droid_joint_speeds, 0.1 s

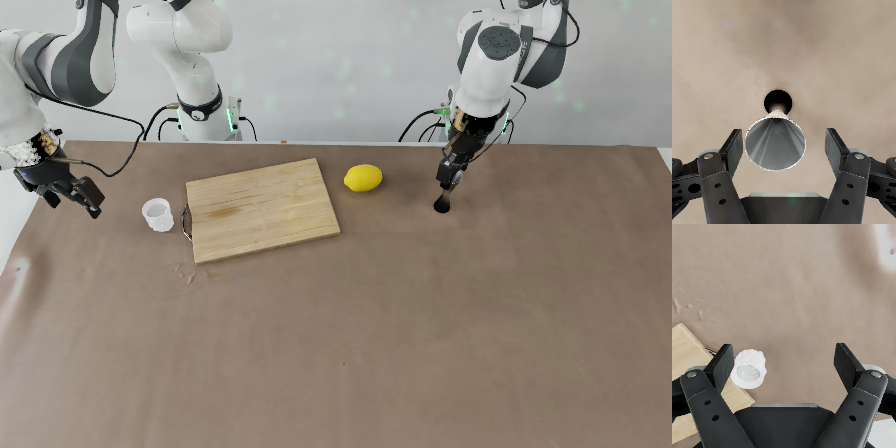R joints -4 -4 -10 -124 0 120 4, 509 -523 168, 0 0 -100, -28 -96 0, 88. L joints -10 -23 -18 -151 -9 128 111, 359 241 106, -1 0 -100, -77 64 1, 71. Camera 1048 -27 883, -58 1 -81, 0 100 1

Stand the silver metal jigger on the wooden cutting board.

[0.00, 0.00, 0.00, 0.00, 0.00, 0.00, 0.00, 0.00, -0.02, 0.03, 0.03, 0.02, 0.00, -0.02, 0.01, 0.67]
